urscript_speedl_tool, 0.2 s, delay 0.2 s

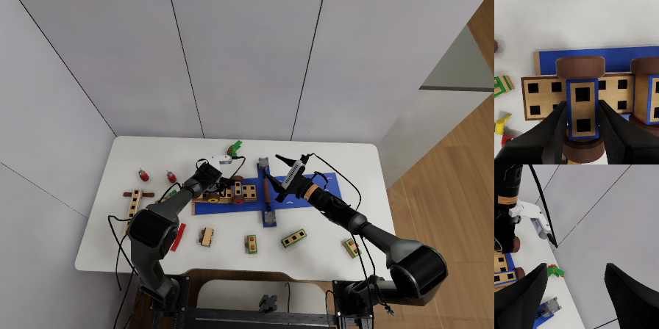R 83 790 429, -71 15 69, 47 -63 62, 63. L -132 976 443, -6 96 25, 100 5 7, 32. Camera 1089, 0 88 48, 100 0 0

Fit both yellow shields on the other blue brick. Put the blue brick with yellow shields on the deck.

speedl(in_tool([0.000, 0.000, 0.000, 0.00, 0.00, 0.00]), a=5) # right
rq_move(94) # right
speedl(in_tool([-0.006, 0.001, 0.007, 0.00, 0.00, 0.00]), a=5) # left
rq_move(211) # left
